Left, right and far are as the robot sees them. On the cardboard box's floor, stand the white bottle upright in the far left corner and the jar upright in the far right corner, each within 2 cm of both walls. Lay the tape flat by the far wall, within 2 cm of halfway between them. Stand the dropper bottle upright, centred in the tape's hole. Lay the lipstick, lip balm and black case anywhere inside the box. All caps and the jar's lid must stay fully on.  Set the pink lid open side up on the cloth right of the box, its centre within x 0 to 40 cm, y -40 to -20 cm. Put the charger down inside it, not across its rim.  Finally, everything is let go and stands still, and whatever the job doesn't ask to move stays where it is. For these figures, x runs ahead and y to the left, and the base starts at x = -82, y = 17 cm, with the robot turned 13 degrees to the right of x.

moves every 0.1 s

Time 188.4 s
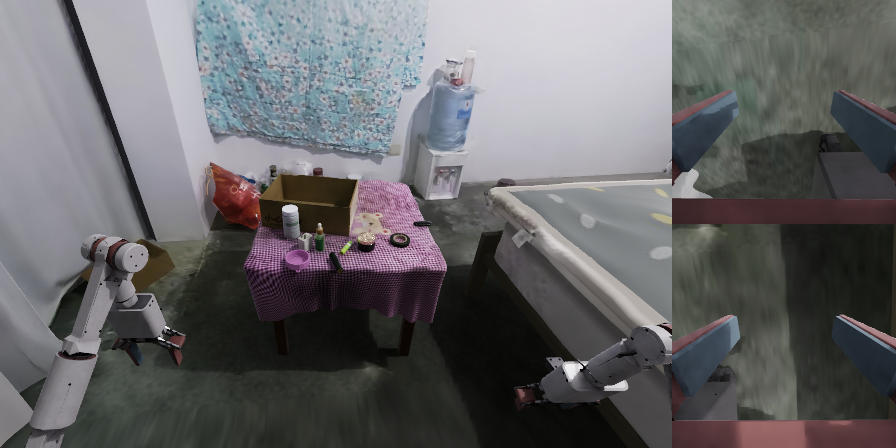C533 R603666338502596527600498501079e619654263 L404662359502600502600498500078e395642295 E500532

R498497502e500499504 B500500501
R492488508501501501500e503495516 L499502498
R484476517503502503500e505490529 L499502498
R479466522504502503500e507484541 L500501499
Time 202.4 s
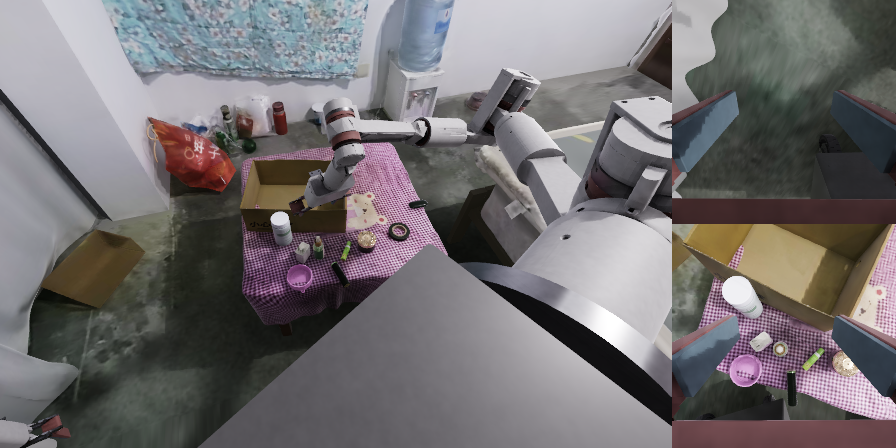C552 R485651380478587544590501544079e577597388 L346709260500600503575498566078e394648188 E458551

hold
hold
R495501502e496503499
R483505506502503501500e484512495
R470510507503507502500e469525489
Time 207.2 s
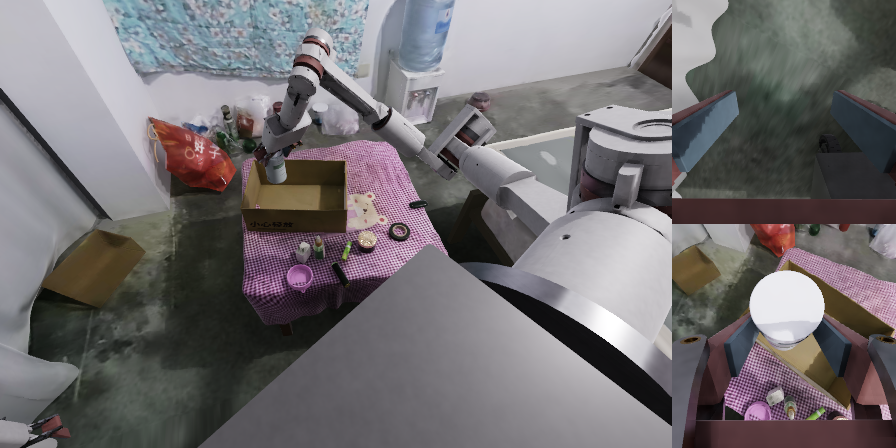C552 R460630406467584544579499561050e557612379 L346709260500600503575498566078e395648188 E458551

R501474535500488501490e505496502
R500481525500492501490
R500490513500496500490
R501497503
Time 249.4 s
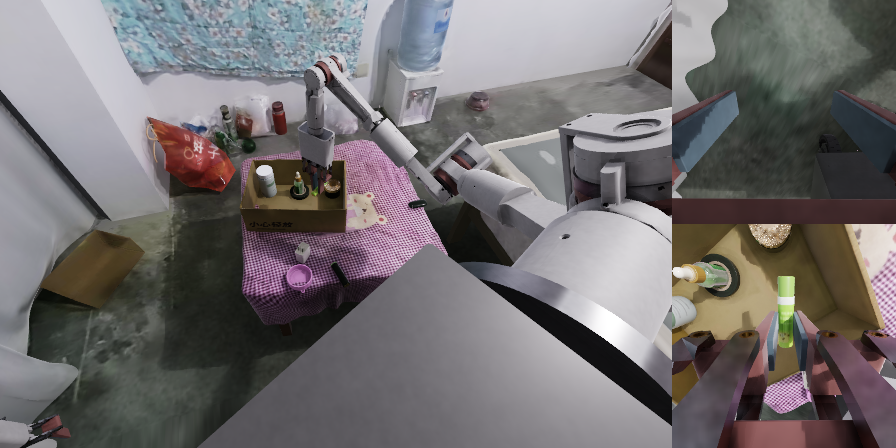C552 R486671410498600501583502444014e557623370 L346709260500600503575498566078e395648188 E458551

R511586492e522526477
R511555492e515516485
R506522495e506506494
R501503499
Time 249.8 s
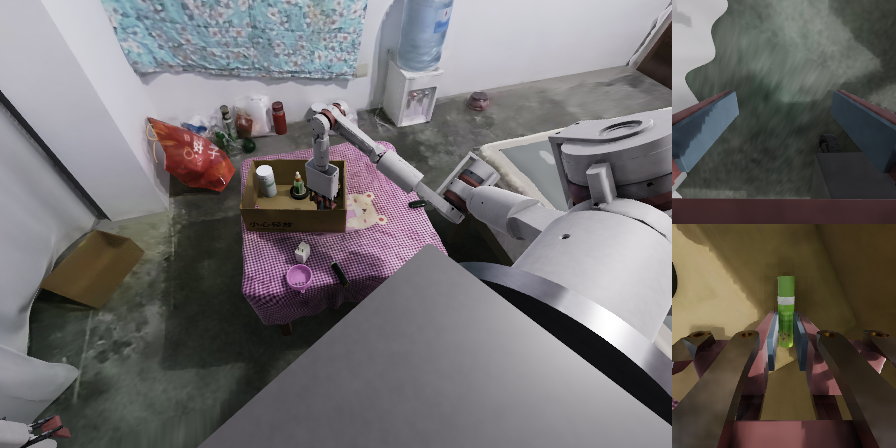C552 R489692407500600500583500445014e562630364 L346709260500600503575498566078e395648188 E458551

hold
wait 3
R501504500
R502508500
R501506499
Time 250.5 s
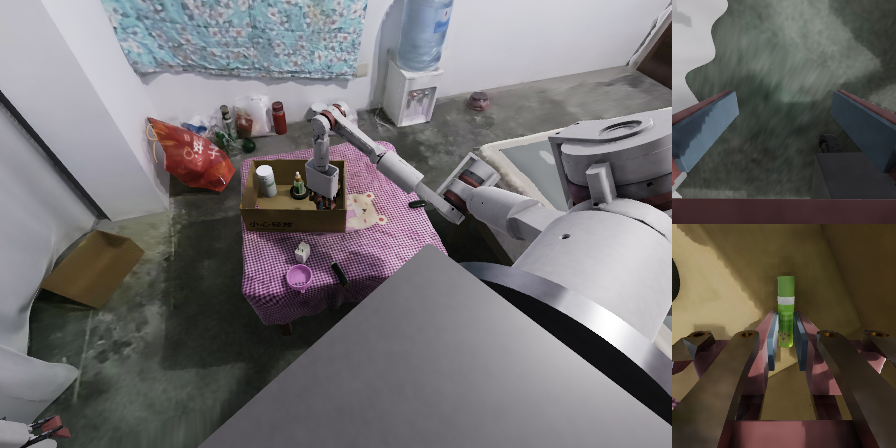C552 R489692407499600501583501444014e563630364 L346709260500600503575498566078e395648188 E458551

R501504499
R501501500499499500514
R500500500499499500513
R500500500500500500510
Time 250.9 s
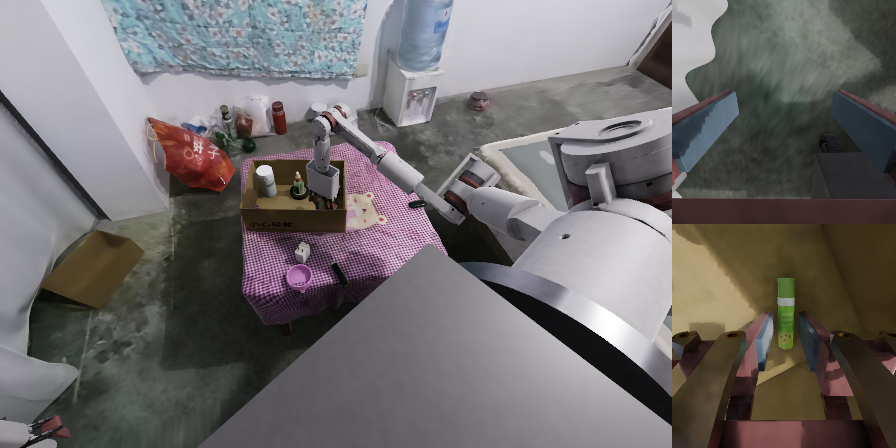C552 R489694407499600500584501445024e563631363 L346709260500600503575498566078e395648188 E458551

hold
hold
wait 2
R500493500
R500487500
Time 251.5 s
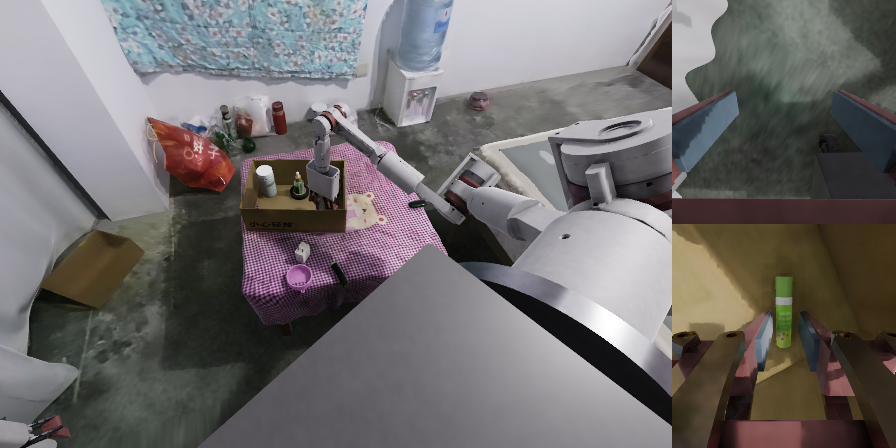C552 R490693407500600500584500445025e563630364 L346709260500600503575498566078e395648188 E458551

R499476501
R499466501
R500456498501497500519
R501449494501494500519
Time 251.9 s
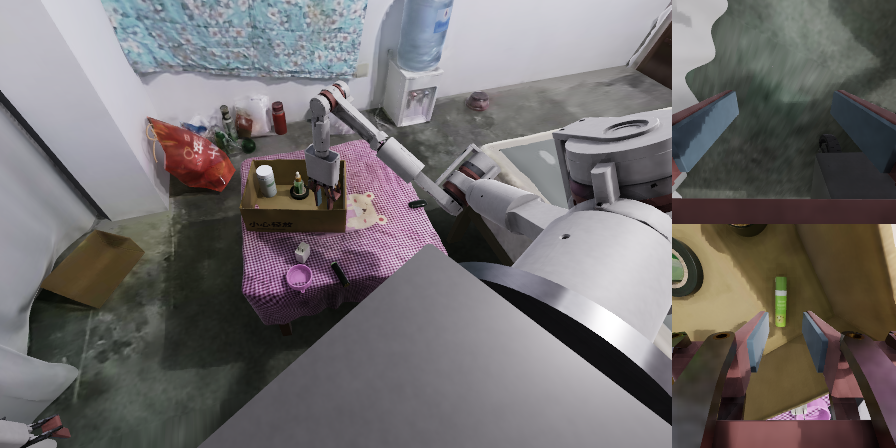C552 R490677405501600500585499448037e562627368 L346709260500600503575498566078e395648188 E458551

R502448489501488501512
R503449484502483501500
R504451483502484500500
R504452484502484500500
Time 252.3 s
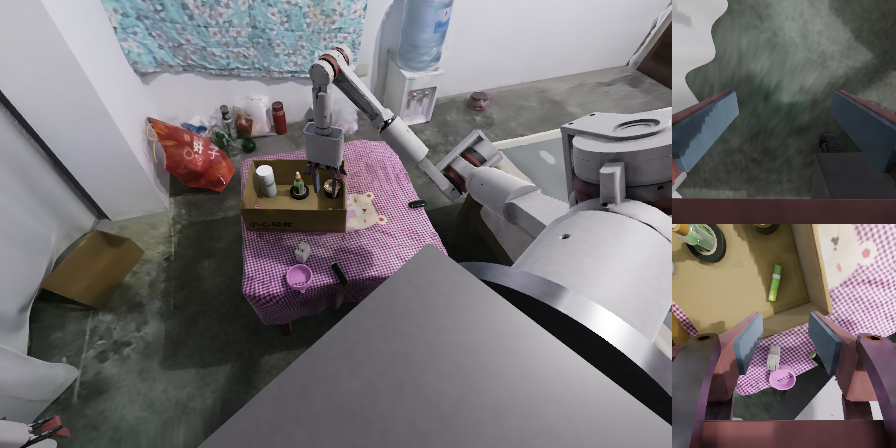C552 R492655398500600502595500470043e561621372 L346709260500600503575498566078e395648188 E458551

R502462487502487501500
R501472491502491501500
R500485496501496500500
R500496500
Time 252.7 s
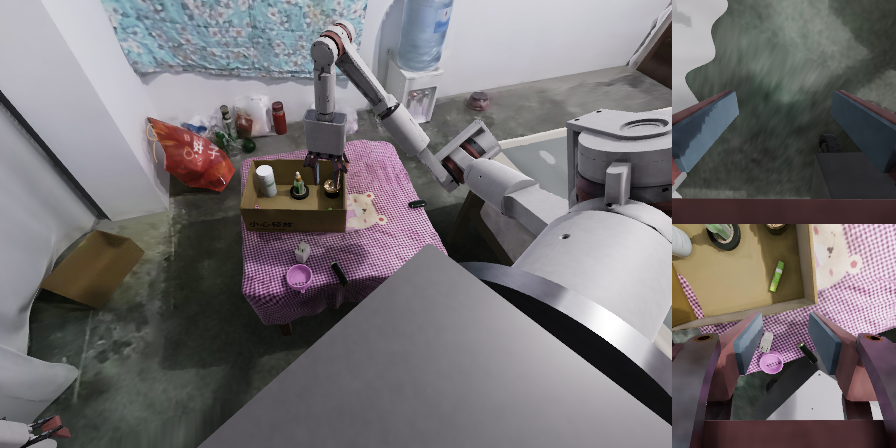C552 R492645395499600504598501481043e560618375 L346709260500600503575498566078e395648188 E458551

hold
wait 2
R501510496501496500500e506505496
R504538481503485499500e521518486
R510566459505473497500e538531474
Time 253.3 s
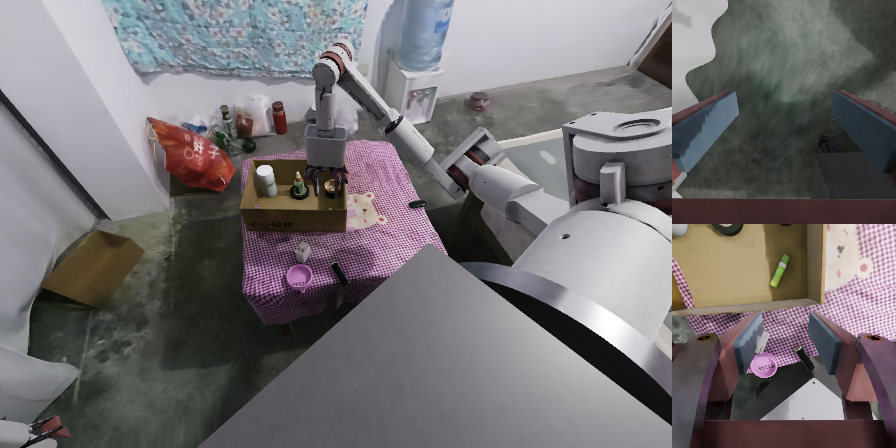C552 R493656389498600507600502497043e566623371 L346709260500600503575498566078e395648188 E458551

R517580437505465497500e550535465
R521578421502462499500e554531461
R523562420498467499500e548521465
R518536444498479499500e530511478
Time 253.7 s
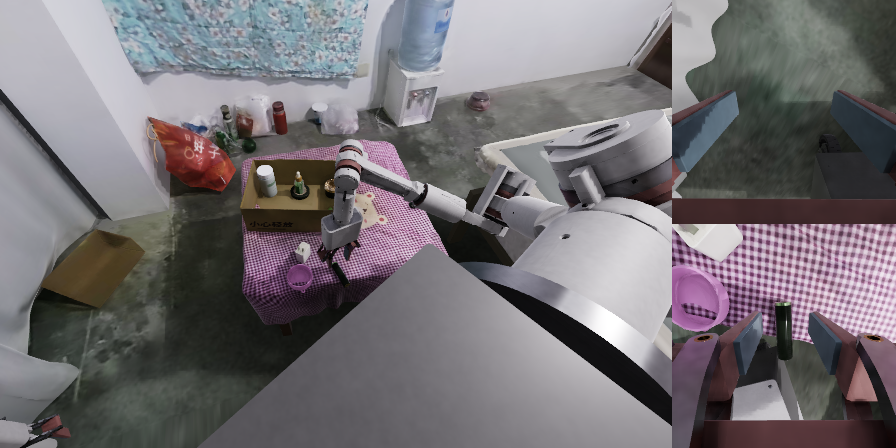C552 R500685359496600508589500546043e585634357 L346709260500600503575498566078e395648188 E458551

R509513477499492500500e512504491
R503502496
hold
hold
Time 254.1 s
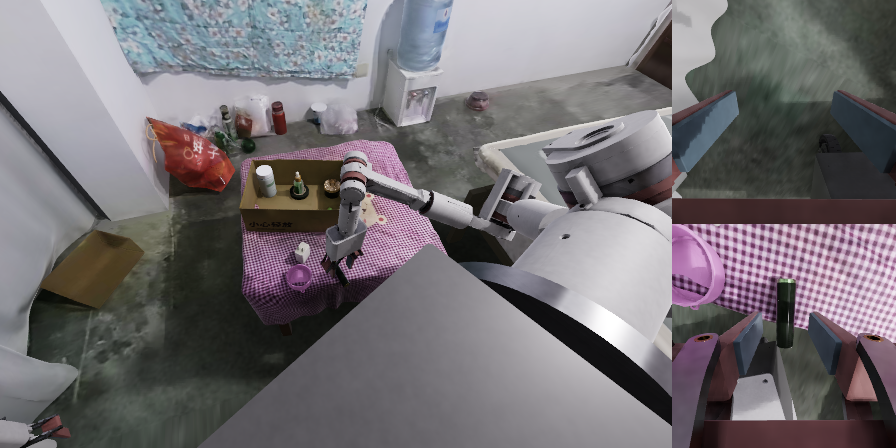C552 R501686356495600508587501550043e587635355 L346709260500600503575498566078e395648188 E458551

hold
R500504500500502500500
R501508499500503499500
R501509499
R500509500
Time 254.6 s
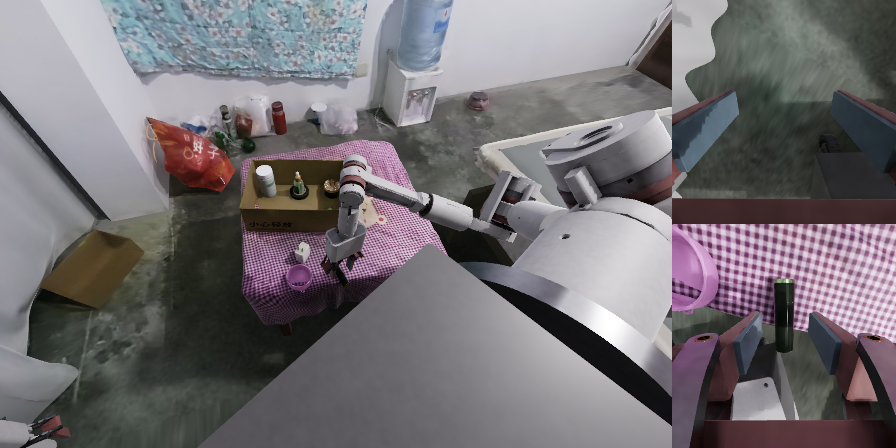C552 R502689356495600508588500548043e588635355 L346709260500600503575498566078e395648188 E458551

R501509500
R501509500
R500507500
R500506500
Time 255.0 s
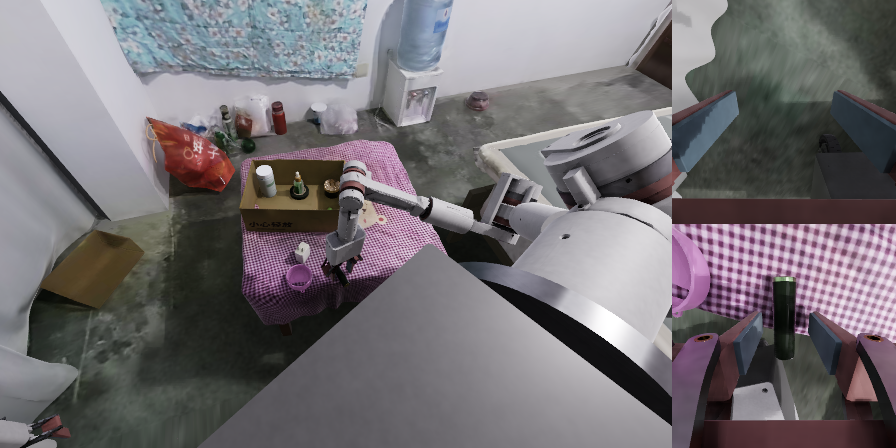C552 R502693356495600508588500547043e589636354 L346709260500600503575498566078e395648188 E458551

R500503500500501500467
R501500500500501500467
R500499500500500500479
R500500500500500500491
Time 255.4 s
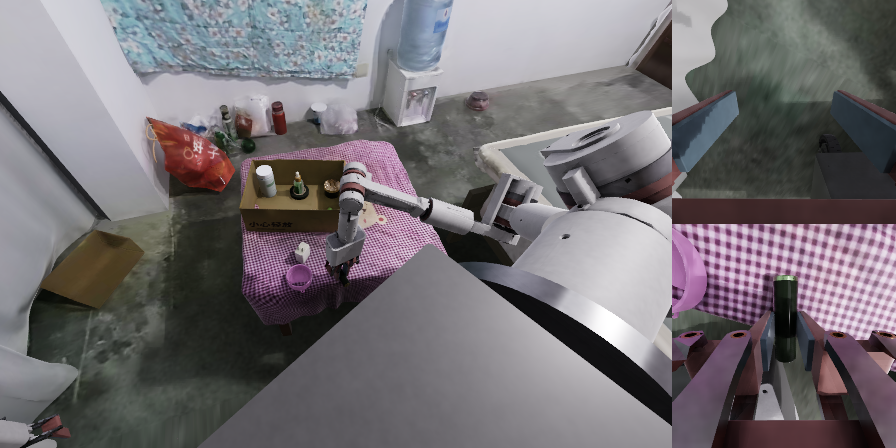C552 R502694356495600508588500547020e589636353 L346709260500600503575498566078e395648188 E458551

R500500500500500500491
R500499500500500500491
R499492501
R498485502
R497473502
R496464503
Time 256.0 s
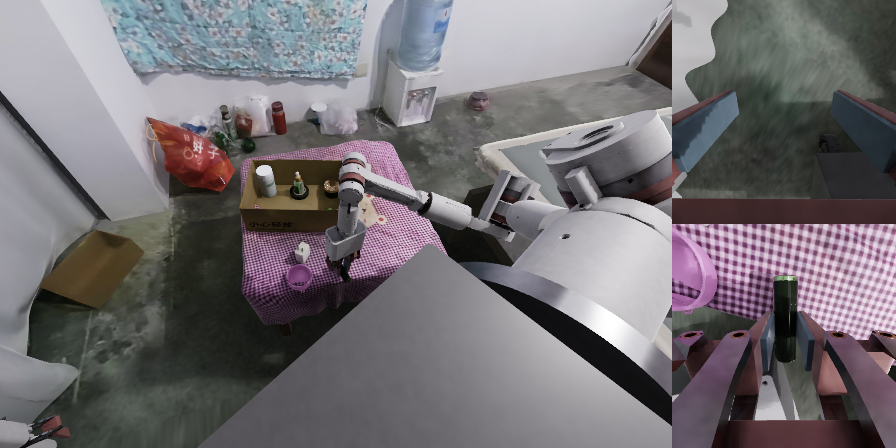C552 R502686357497600508588499547020e586635356 L346709260500600503575498566078e395648188 E458551

R486463517500498501490
R478465530500496501490
R475466535500495501490
R474467536500495500490
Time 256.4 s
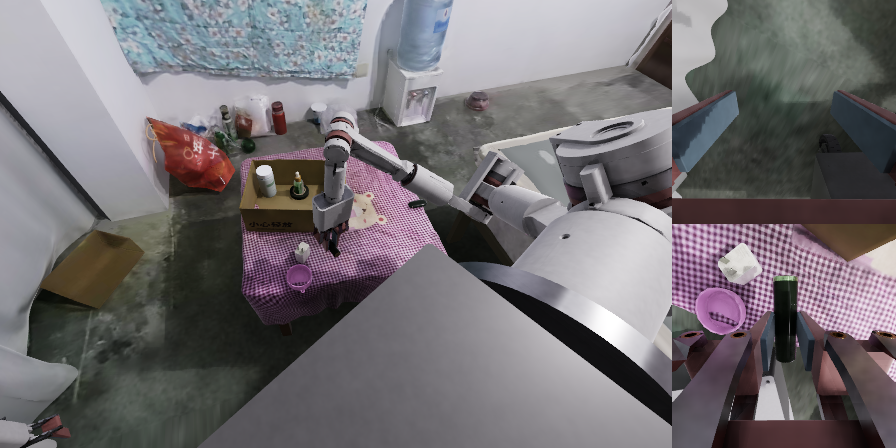C552 R493671369495600507585500553020e575629365 L346709260500600503575498566078e395648188 E458551

R474467537501495500490
R473467536501495501490
R474467535500496501490
R475467535500495500490
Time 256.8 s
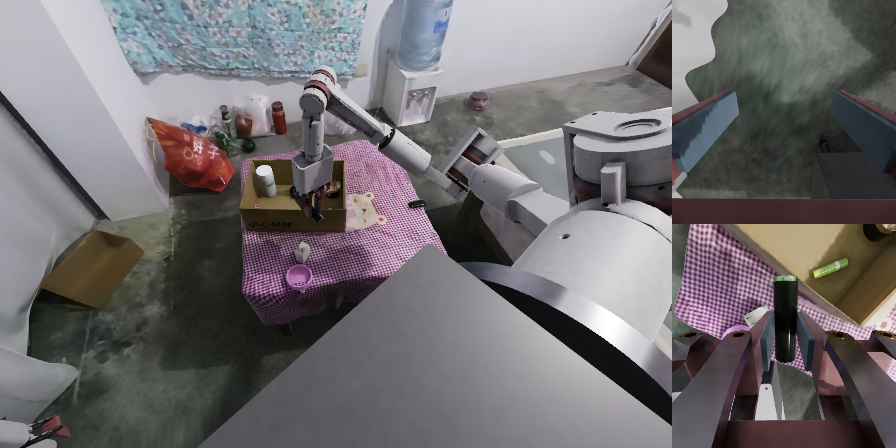C552 R482657384494600507580500559020e562620374 L346709260500600503575498566078e395648188 E458551

R475468536500495500490
R474467536500495500490e466479511
R475468534500495500490e465480507
R474469531500496501490
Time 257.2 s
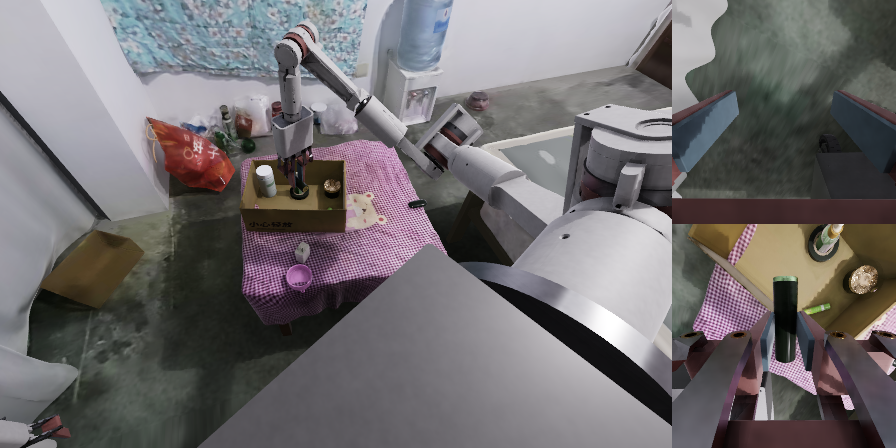C552 R472644399495600506575500566020e549611379 L346709260500600503575498566078e395648188 E458551

R480475525500497501490
R486481519500497500490
R493490510e486496498
R498496502e493504495
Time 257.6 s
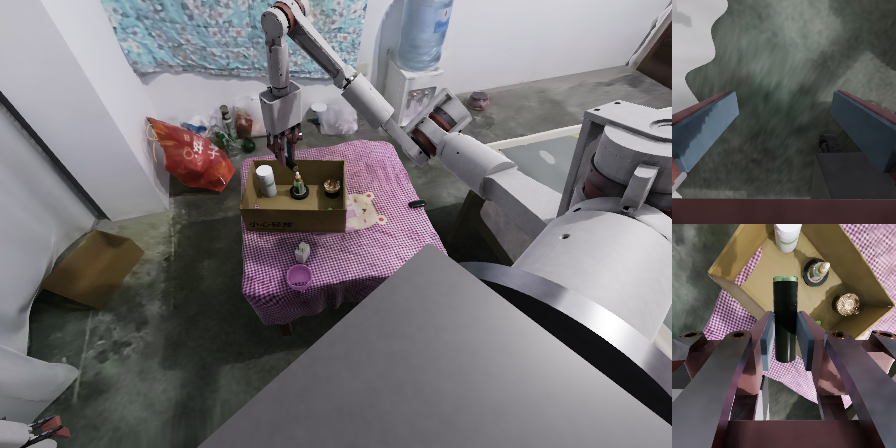C552 R467637406494600507573500568020e541604381 L346709260500600503575498566078e395648188 E458551

R498499498
hold
hold
R493509504500501501490e498504496
R476534512499502503490e489514488
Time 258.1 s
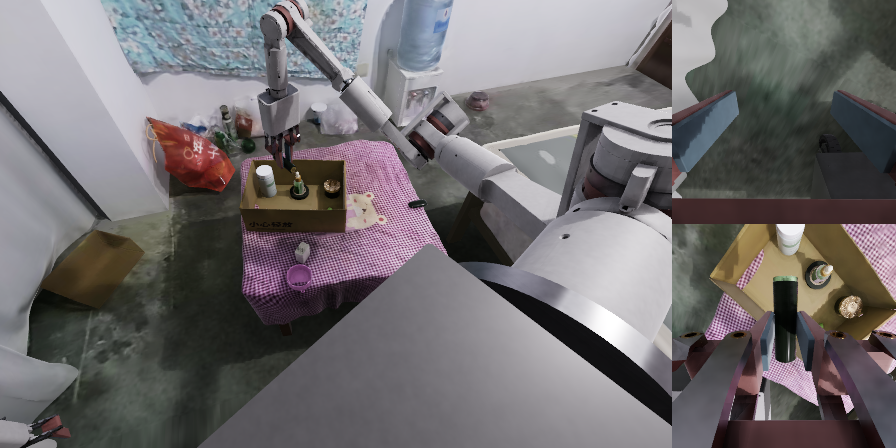C552 R464641408492599507574501568020e539607378 L346709260500600503575498566078e395648188 E458551

R462565517499502503490e479524477
R462591515e474529468
R472602506499499499490e475530465
R485594495499498497490e480525467
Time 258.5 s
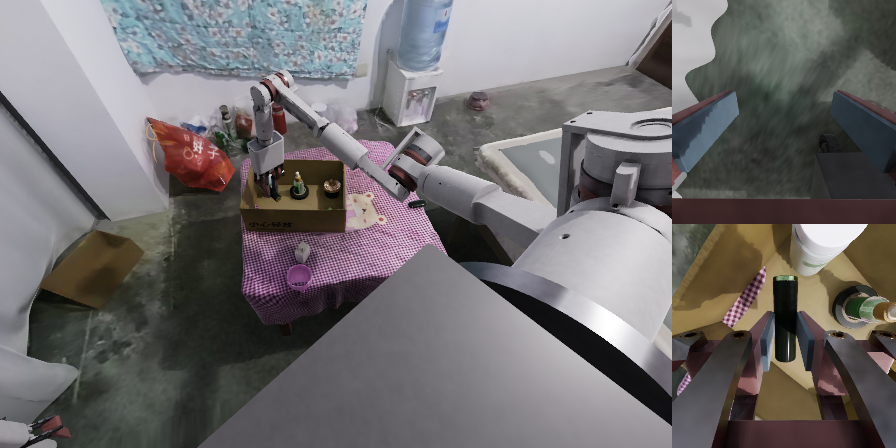C552 R450679415491599507574501568020e531617367 L346709260500600503575498566078e395648188 E458551

R494562491499498497490e487515478
R499524493e494505491
R499503498
hold
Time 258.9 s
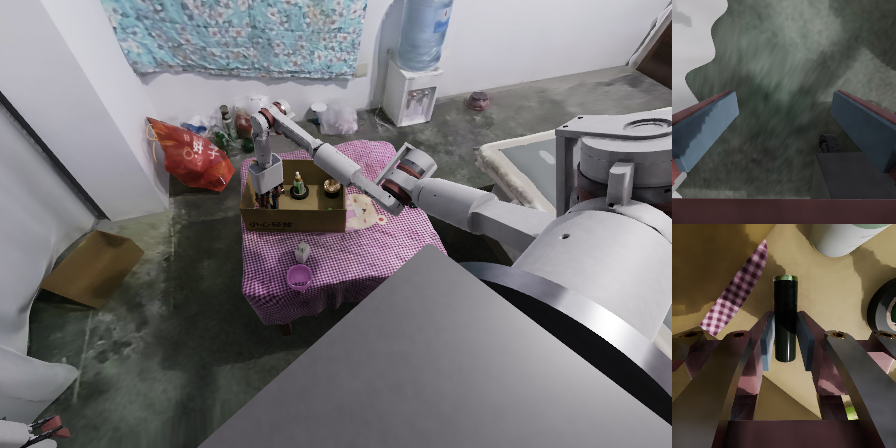C552 R449691412493600506573501569020e528621362 L346709260500600503575498566078e395648188 E458551

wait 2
R501504500
R502508499501500499490
R502506499
R500504499
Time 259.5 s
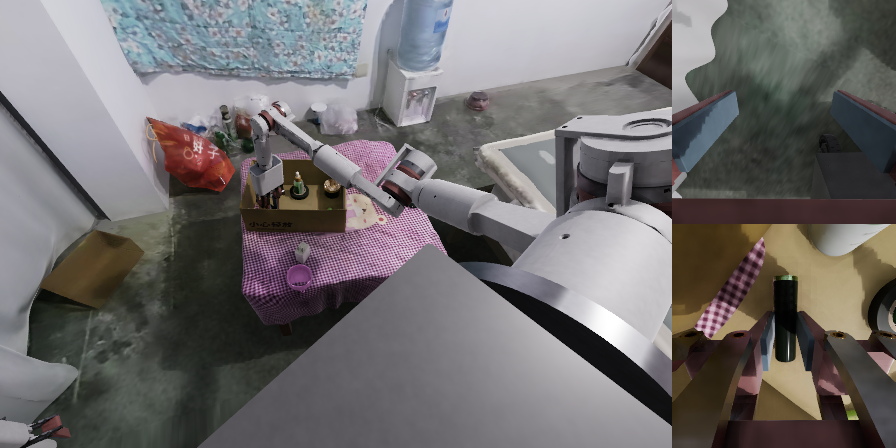C552 R449692413494600507573500569020e528622361 L346709260500600503575498566078e395648188 E458551

R500501500500500500514
R500500499500500500514
R500500500500500500511
hold
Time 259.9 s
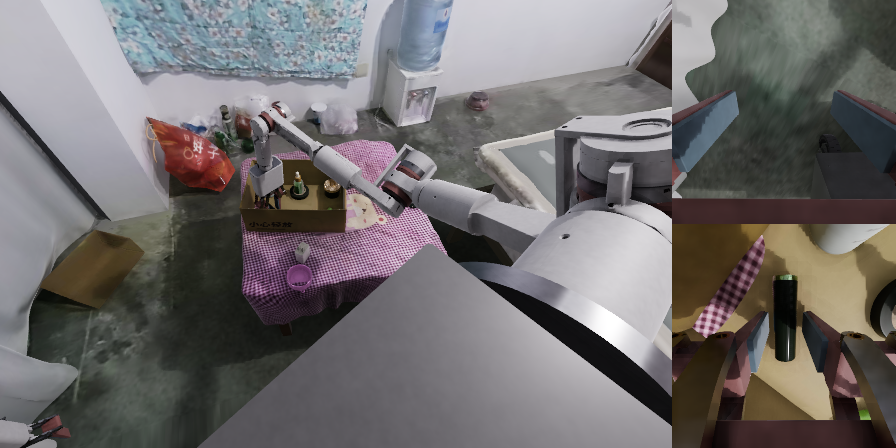C552 R449693412494600507573500569032e528622361 L346709260500600503575498566078e395648188 E458551

hold
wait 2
R500494500
R500488499
R508481500500497500500
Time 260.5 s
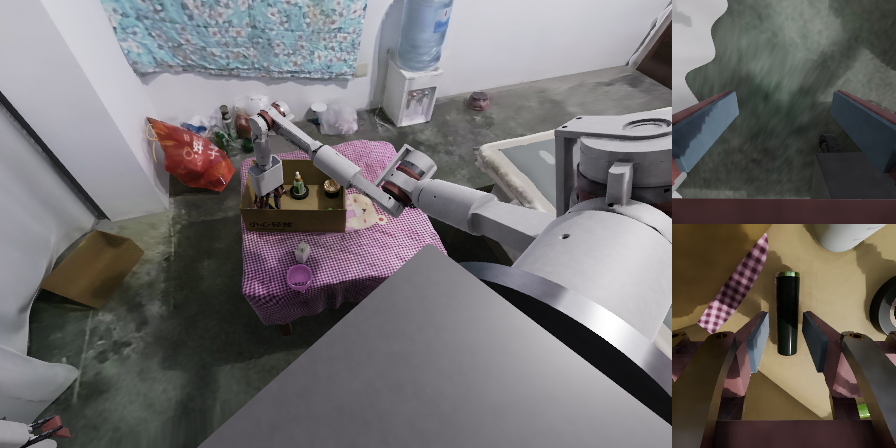C552 R450690411494600507572499570032e529622361 L346709260500600503575498566078e395648188 E458551

R515475500500494500500
R527473501500490499523e519505505
R538472501500485499523e526506506
R540471501499485499514
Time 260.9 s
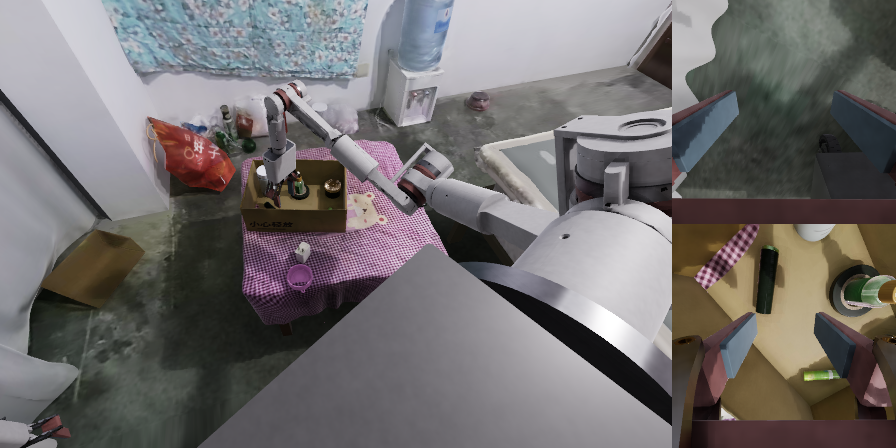C552 R462678411495600505558499582054e538623365 L346709260500600503575498566078e395648188 E458551

R541471502499485498500
R540470503500485499500
R541470503500485499500
R542471502500485498500
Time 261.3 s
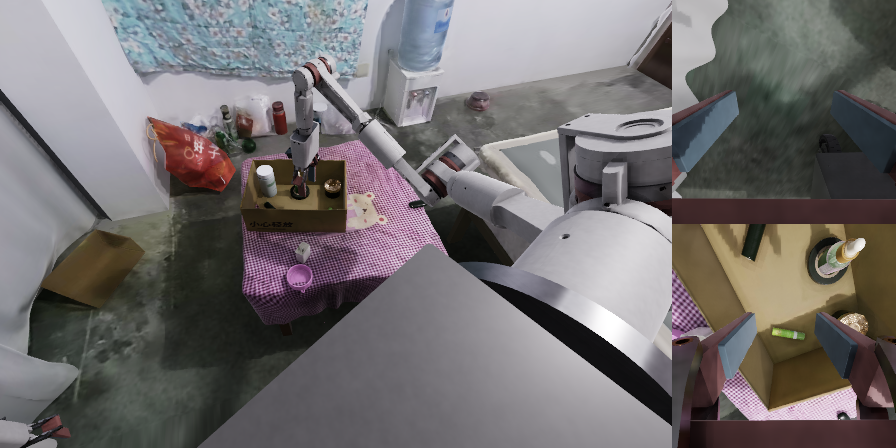C552 R480665412496600503536499593054e551622370 L346709260500600503575498566078e395648188 E458551

R541471502500485498500
R539471502500485499500
R539472502500486499500
R531478502500489499500
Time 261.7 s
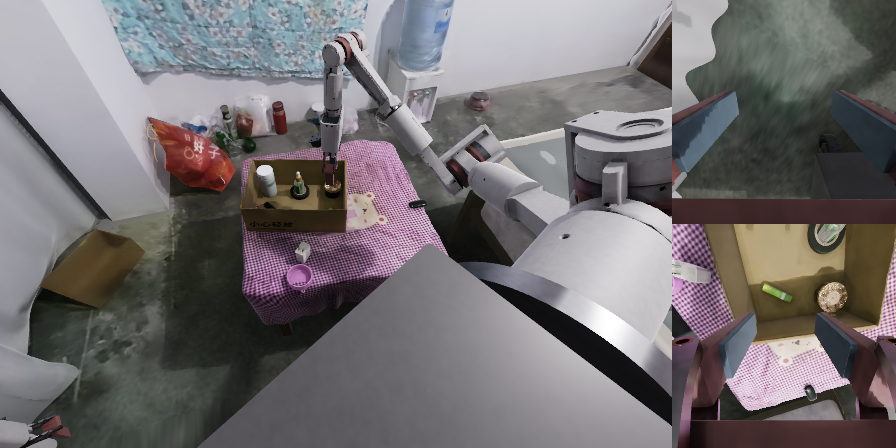C552 R497654411498600501514499599054e562619374 L346709260500600503575498566078e395648188 E458551

R522484502500492499500
R512491501500496500500e504500500
R503497501e499502497
hold
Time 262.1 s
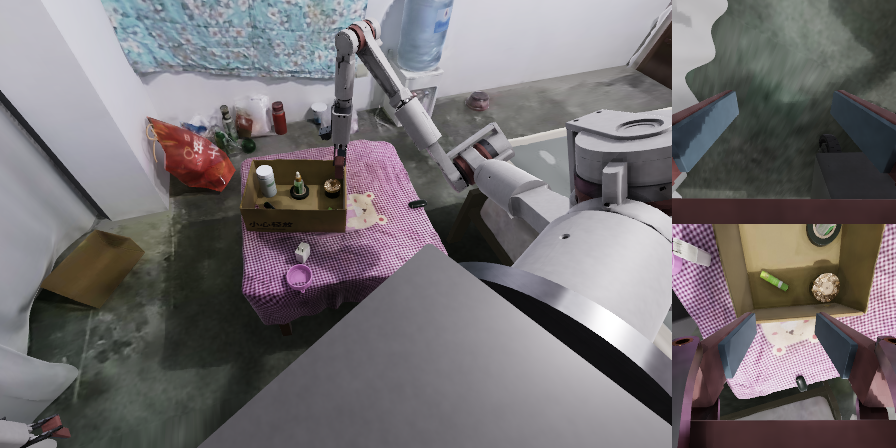C552 R501650412497600501509499600054e566618375 L346709260500600503575498566078e395648188 E458551

hold
hold
R507508502e508502498
R527529507499497500500e532508493
R555551511497494500500e561510485
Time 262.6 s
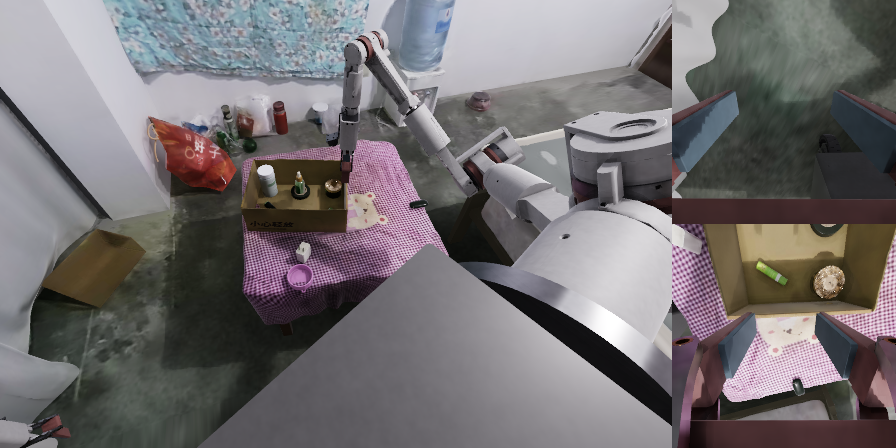C552 R508658414496600501504500600054e575619372 L346709259500600503575498566078e395648188 E458551

R581564512497494500500e583507478
R599563512498494499500e594497472
R606553509500494497500e591484470
R601538507501494497500e580474472
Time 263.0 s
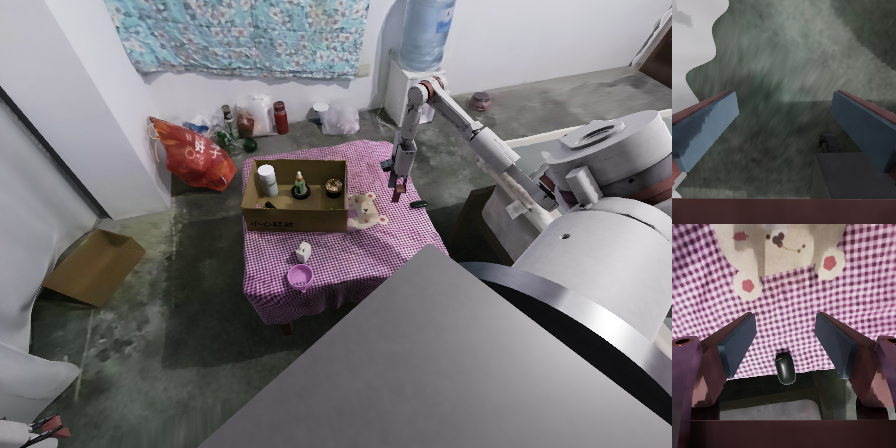C552 R547683419497600499492501600054e610618362 L346709260500600503575498566078e395648188 E458551

R582523506502495497500e561472478
R552511503501498497500e535480487
R521503500e513491496
R505500500
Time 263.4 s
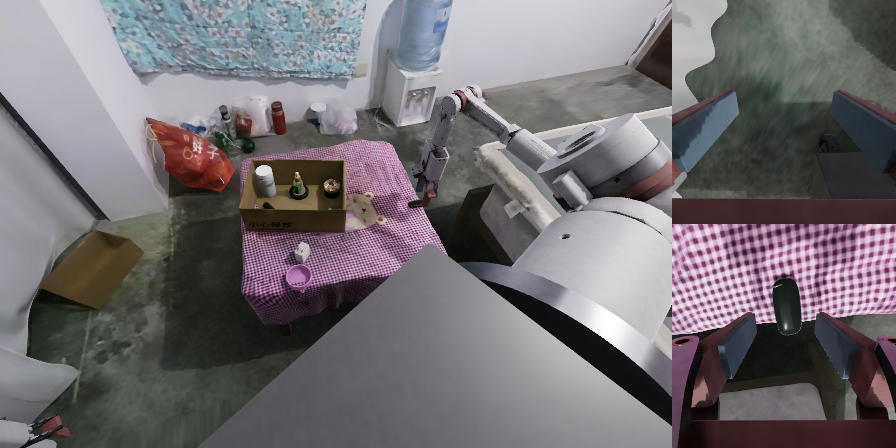C552 R566688421500600500489500599054e625611357 L346709260500600503575498566078e395648188 E458551

hold
hold
hold
R498504500
R496507500
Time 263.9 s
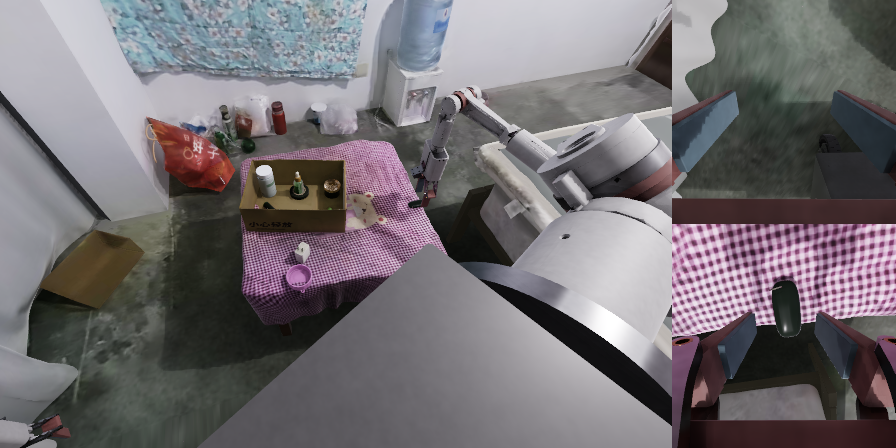C552 R566688421500600500489500599054e625611357 L346709260500600503575498566078e395648188 E458551

R496509499
R498509500
R499509500
R500510500
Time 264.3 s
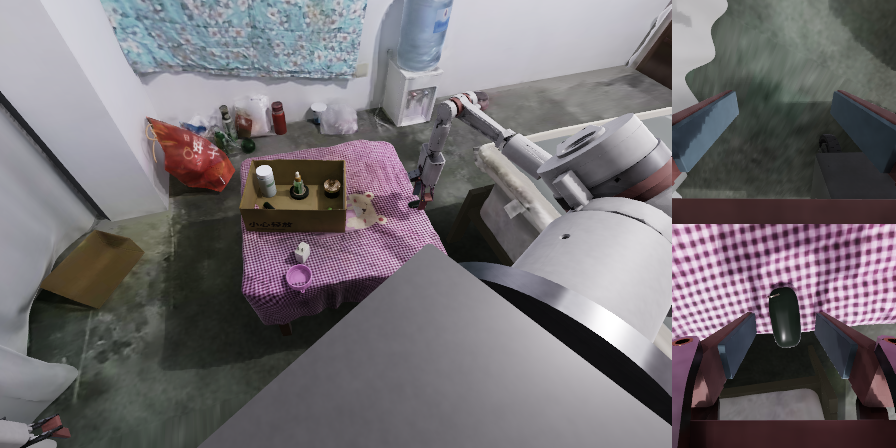C552 R564692421499600500489500599054e624613357 L346709260500600503575498566078e395648188 E458551

R500508499
R500506499
R500503500501500500464
R500500500501500500464
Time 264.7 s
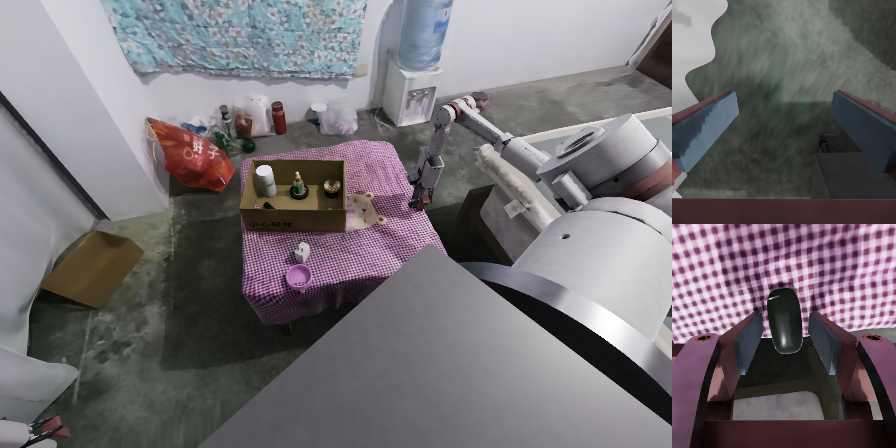C552 R564695421499600501489499599037e624613356 L346709260500600503575498566078e395648188 E458551

R501499500500500500476
R500500500500500500489
R500500500500500500489
R500499499500500500489
R500492501
R500486503
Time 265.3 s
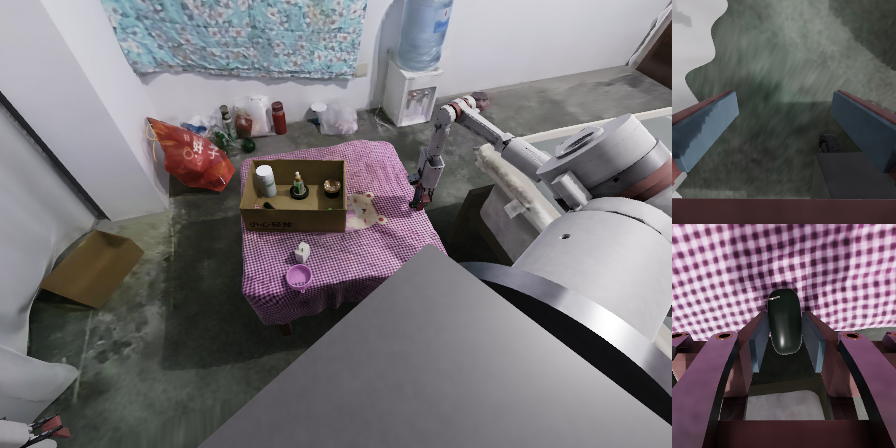C552 R565694421500600501489499599030e623613356 L346709260500600503575498566078e395648188 E458551

R492479501500501500490
R483473500500502500490
R471471499500503501490
R461471498500504501490
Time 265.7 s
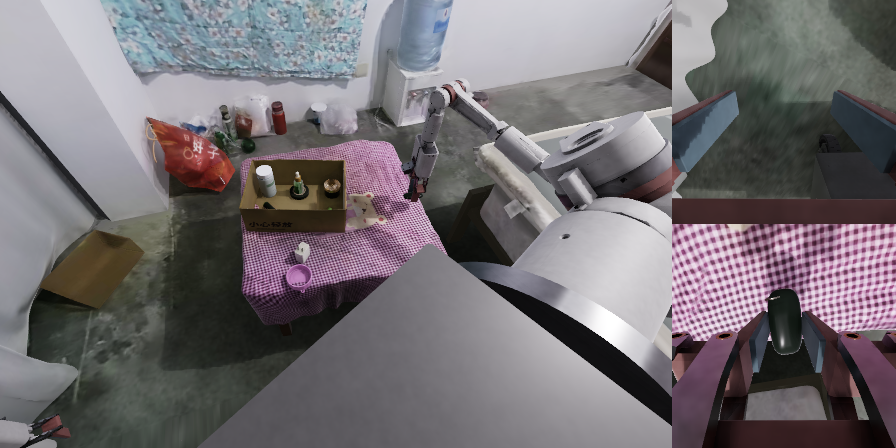C552 R556682420500600500493500600030e618613361 L346709260500600503575498566078e395648188 E458551

R458470497501504501490
R457470497501505501490
R458470498500505500490
R457470498500504500490
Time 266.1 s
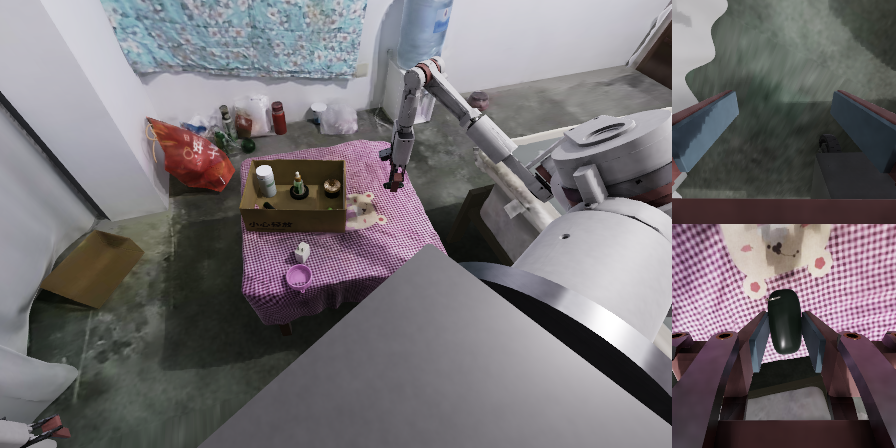C552 R539669418500600500502500600030e604616368 L346709260500600503575498566078e395648188 E458551

R457469497501504501490
R458469497501504501490
R458470497500504501490
R457470497500504501490
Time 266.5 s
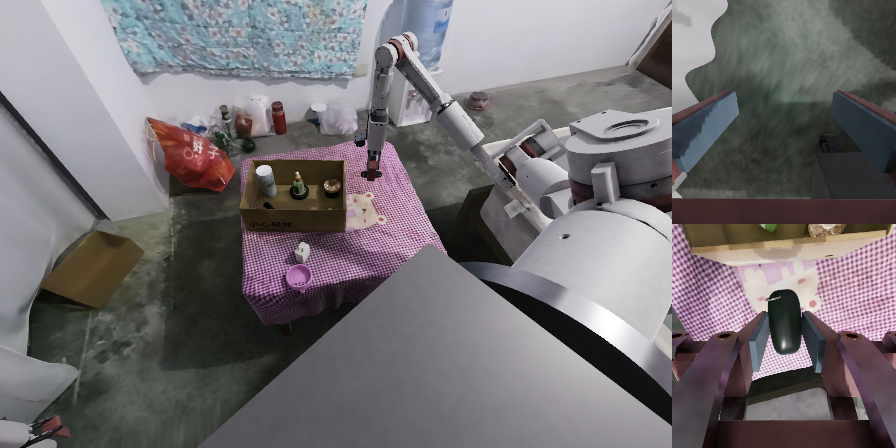C552 R521657417499600500509500600030e586616375 L346709260500600503575498566078e395648188 E458551

R459470497500504500490
R460471497501504500490
R468477497501503501490
R476483497500502501490
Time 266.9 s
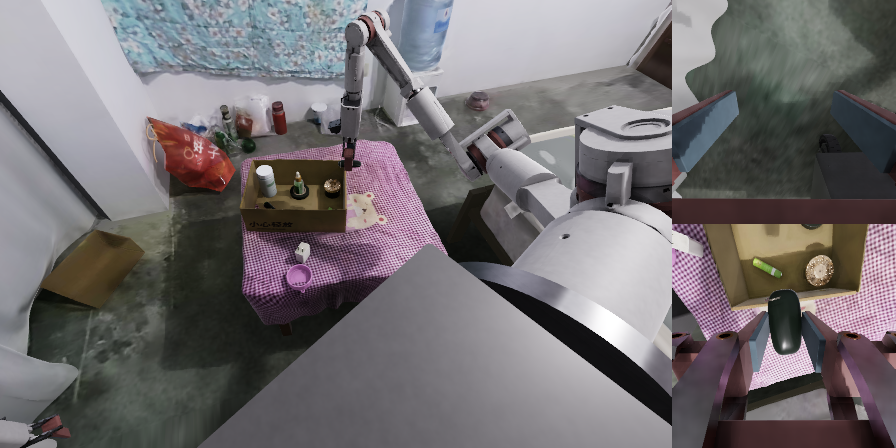C552 R506646415499600501514499599030e571613379 L346709260500600503575498566078e395648188 E458551

R488491499
R497497500
Re496502498
Re496503498
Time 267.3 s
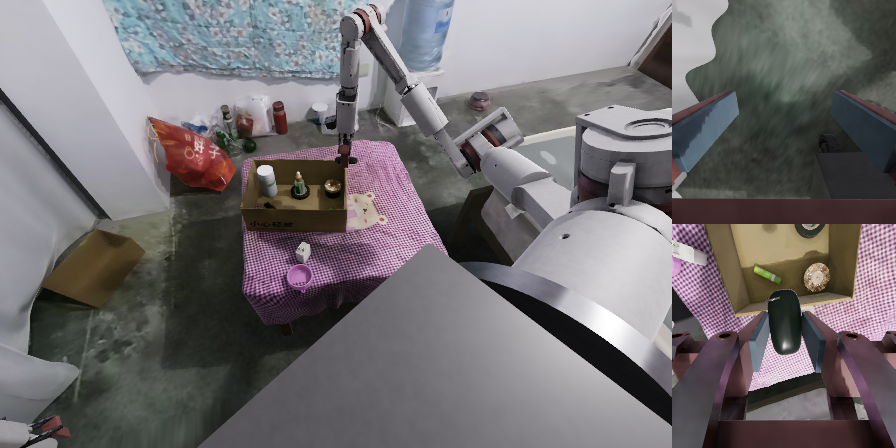C552 R505644415499600501515499599030e568612380 L346709260500600503575498566078e395648188 E458551

hold
hold
hold
R491509501e495502498
R471534503499500501490e484509493
